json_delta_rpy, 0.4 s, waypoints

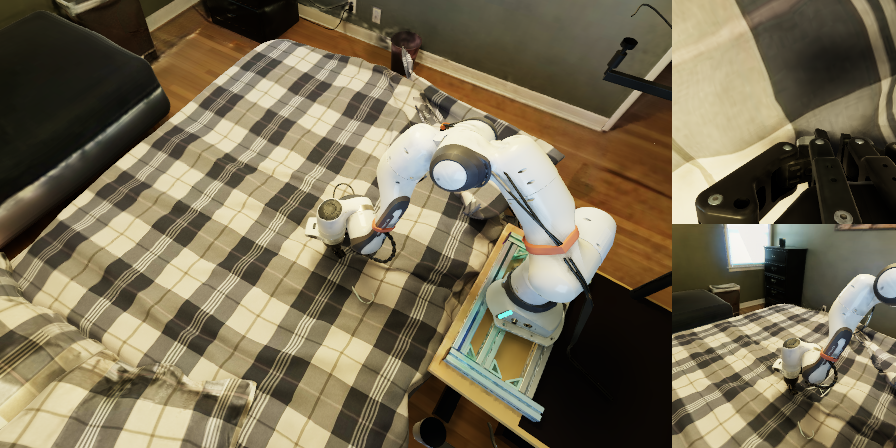R 576 108 4, 3 -12 -99, -93 37 -7, 10. Camera 228 586 1203, 29 -41 -86, -81 -58 0

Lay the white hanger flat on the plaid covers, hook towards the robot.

{"arm": {"position": {"x": -2.7, "y": -2.2, "z": 0.7}, "rotation": {"roll": -0.6, "pitch": 0.3, "yaw": 0.1}}}
